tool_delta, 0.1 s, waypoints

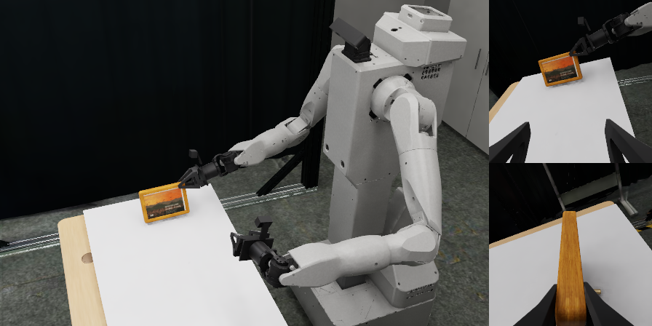R -238 1213 1630, -89 21 -41, -31 37 88, 21. L -7 1104 1230, -48 14 86, 85 31 43, 62. Base. Head 0 45. Camera 1328, 0 56 83, 100 0 0

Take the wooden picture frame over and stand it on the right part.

R490503502501499500479 L500500500499500499502 B500500500
